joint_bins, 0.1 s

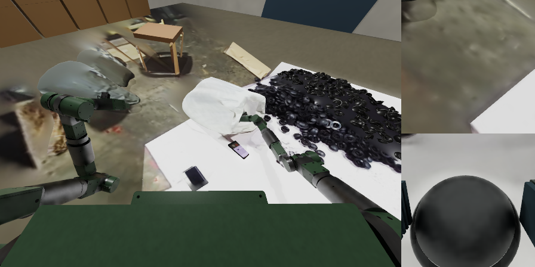R joints 143 -83 -110 -24 60 40 -57, 846 -221 27, 60 43 -67, 58 -81 0, 61. L joints -115 -84 106 -134 2 112 -16, 628 404 362, 73 2 -69, 1 -100 -1, 86. Torso joints 53. Base. Camera 144 -1 787, 59 -1 -81, -1 -100 0

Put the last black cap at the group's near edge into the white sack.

128 128 128 128 128 128 129 222 128 128 128 128 128 128 128 255 128 128 128 128
